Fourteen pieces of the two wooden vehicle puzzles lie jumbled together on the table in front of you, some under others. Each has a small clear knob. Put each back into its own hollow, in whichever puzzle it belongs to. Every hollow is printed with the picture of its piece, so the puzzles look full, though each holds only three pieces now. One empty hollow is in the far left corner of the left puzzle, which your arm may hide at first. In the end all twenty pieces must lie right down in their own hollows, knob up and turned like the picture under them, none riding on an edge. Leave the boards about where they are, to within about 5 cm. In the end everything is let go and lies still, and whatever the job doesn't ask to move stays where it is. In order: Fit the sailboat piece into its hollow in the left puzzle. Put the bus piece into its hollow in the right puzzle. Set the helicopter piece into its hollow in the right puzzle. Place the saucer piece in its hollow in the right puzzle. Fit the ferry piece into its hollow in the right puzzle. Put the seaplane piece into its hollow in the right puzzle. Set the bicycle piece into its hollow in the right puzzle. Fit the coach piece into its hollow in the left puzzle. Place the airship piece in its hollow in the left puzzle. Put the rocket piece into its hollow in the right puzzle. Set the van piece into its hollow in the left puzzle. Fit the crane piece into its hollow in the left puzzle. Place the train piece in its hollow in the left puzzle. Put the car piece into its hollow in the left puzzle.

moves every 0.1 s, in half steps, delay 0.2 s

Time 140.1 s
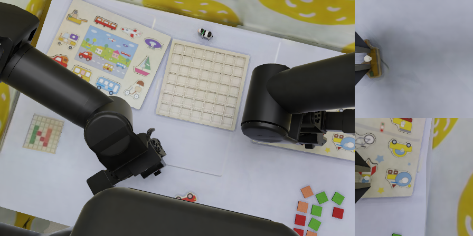C582 R590692268563578492488500401016e577581267 L486707254511599506447501585017e419611290

L499502498500500500483
L499500498500500500491
L499500498500500500494
L499500498500500500494
L499500498500500500494
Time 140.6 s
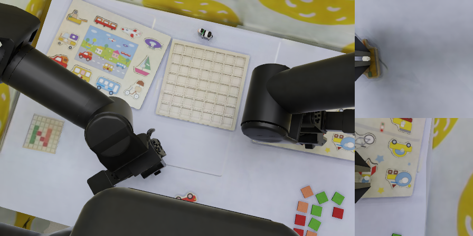C582 R590692268563578492488500401016e577581267 L486707254511599506447501585007e419611290

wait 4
L499480498
L499460498
L494452527
L487454554497498499494
L478454597494494500494
L472454626490492501494
L466462649492486502494
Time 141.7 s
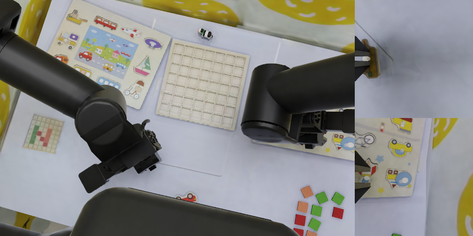C582 R590692268563578492488500401016e577581267 L482698260510599500447505585007e414603291

L465468649492484502494
L459476645492484502494
L455480646494484502494
L448486642496482501494
L442490637496480501494
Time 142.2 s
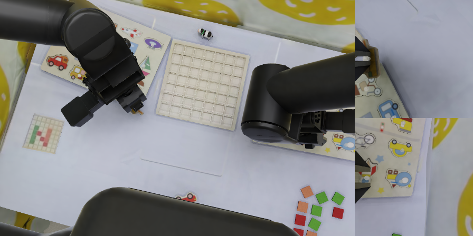C582 R590692268563578492488500401016e577581267 L472692292509599490438513578007e408589292

L434494631498478501494e500498500
L431496628503478501494e503504501
L425504617504476499494
L419510611504476499494
L413518604508476498494
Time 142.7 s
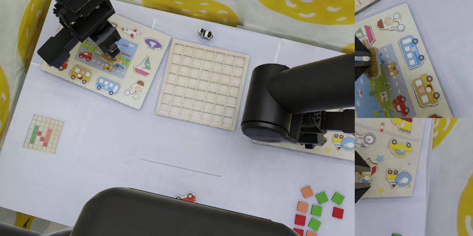C582 R590692268563578492488500401016e577581267 L455691324511599490426515565007e409588292

L407526600510476497494
L413536584507478496494
L421542575508482498494
L446542555504490499494
L462538539503494501494
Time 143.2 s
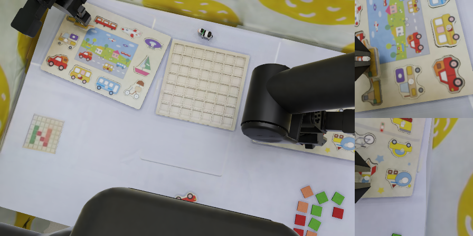C582 R590692268563578492488500401016e577581267 L435698347516599499416514552007e411592293

L483522520
L491508505
hold
hold
hold
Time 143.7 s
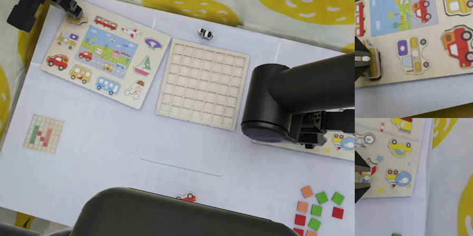C582 R590692268563578492488500401016e577581267 L430703352515599501414513550007e417597294

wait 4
L501502502
L501506502
L501508502
L503510501
L499508503
L496506501503500503494
L496504501509500508494
L503502497511500509494
